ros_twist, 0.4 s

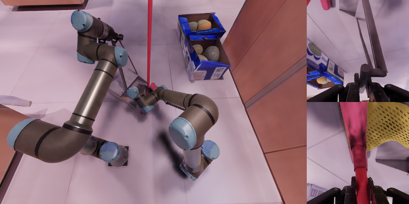R 507 71 172, 63 -29 -72, 47 88 5, 22. L 606 237 562, 67 -23 -70, 33 94 0, 13. Camera -123 37 1065, 48 0 -87, -2 -100 -1

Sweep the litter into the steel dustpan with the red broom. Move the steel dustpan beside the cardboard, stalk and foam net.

right_twist: {linear: {x: 0.023, y: 0.055, z: 0.003}, angular: {x: 0.00, y: 0.00, z: 0.00}}
right_gripper: {position: 0.000}
left_twist: {linear: {x: 0.003, y: 0.000, z: -0.005}, angular: {x: 0.01, y: 0.01, z: 0.00}}
left_gripper: {position: 0.000}
